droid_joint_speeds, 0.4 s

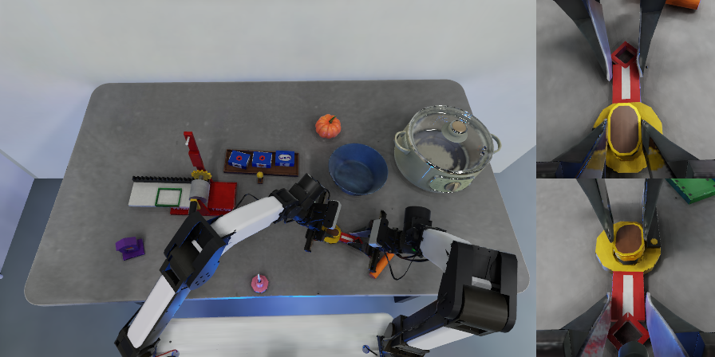R joints -15 94 36 -22 -49 -82, 274 -244 15, 28 70 -66, 93 -36 1, 25. L joints -50 134 104 -29 28 58, 296 -183 31, -12 -65 -75, -92 35 -16, 26. Camera -2 3 914, 47 -1 -88, -3 -100 0

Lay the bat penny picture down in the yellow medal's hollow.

[0.00, 0.00, 0.00, 0.00, 0.00, 0.00, 1.00, 0.00, 0.00, -0.04, 0.04, 0.00, 0.00, 1.00]
